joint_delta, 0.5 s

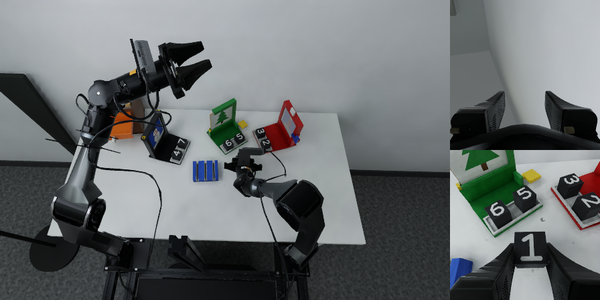R joints 44 105 -42 77 -33 -43, 361 -114 67, 76 2 -65, 0 -100 -3, 34. L joints -17 89 -114 -88 50 67, 328 11 619, 35 -91 24, 93 36 0, 49. Camera -98 -50 1001, 47 1 -88, 3 -100 1

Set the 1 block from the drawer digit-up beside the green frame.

R502535515431483573466 L500500500500500500501
